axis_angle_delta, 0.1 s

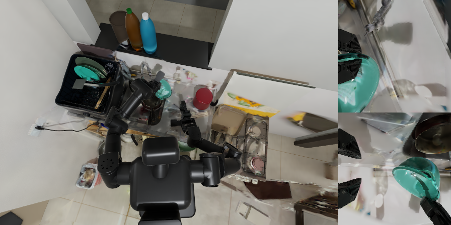R 499 -150 239, 91 16 -39, 40 -6 91, 39. L 664 33 290, 65 -12 -75, -50 -82 -29, 10. Camera 20 -44 1450, 32 0 -95, -3 -100 -1

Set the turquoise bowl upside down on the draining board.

right position: 0.4 3.1 0.2; rotation: -0.95 -0.06 -0.30 8.6; gripper: 4.0
left position: 0.4 -2.3 0.8; rotation: 0.86 -0.23 -0.47 7.5; gripper: 0.0
